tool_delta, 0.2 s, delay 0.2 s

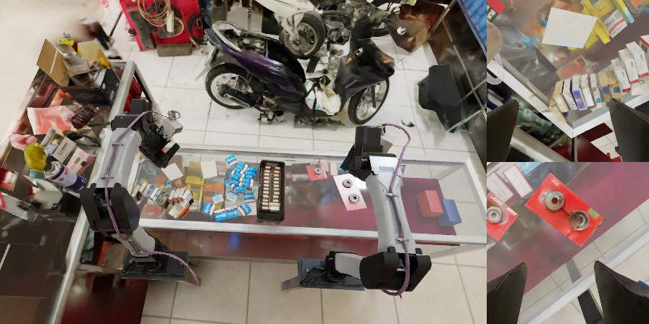R 400 775 381, 45 79 42, 77 -10 -63, 64. L -302 826 462, 15 96 25, 74 6 -67, 87. Camera 1003, 1 88 47, 100 -1 0

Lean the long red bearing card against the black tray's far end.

R484502531477507520493 L508501561487498528500
